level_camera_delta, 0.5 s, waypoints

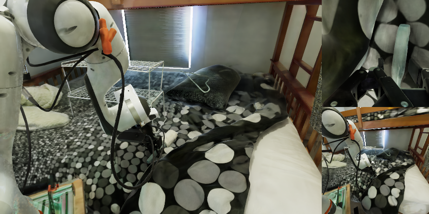R -58 595 650, 32 95 -3, -81 28 51, 44. Camera 846, -2 48 88, 100 5 0

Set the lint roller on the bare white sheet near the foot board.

R501523505503499502460
